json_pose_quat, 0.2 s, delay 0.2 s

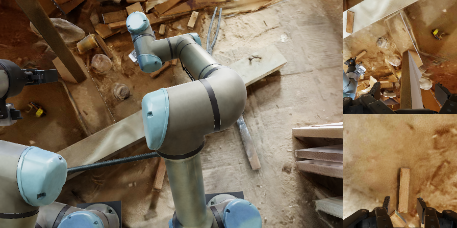R 664 -12 80, 9 -19 -98, 81 58 -3, 45. L 381 293 512, 50 0 -87, -1 100 0, 87. Camera 75 -1 1067, 32 -6 -95, -7 -100 4
{"right": {"position": [0.664, -0.012, 0.080], "rotation": [0.084, 0.452, 0.886, -0.062], "gripper": 0.045}, "left": {"position": [0.381, 0.293, 0.512], "rotation": [0.257, -0.004, 0.966, 0.000], "gripper": 0.087}}

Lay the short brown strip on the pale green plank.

{"right": {"position": [0.674, -0.016, 0.054], "rotation": [0.089, 0.463, 0.879, -0.065]}}
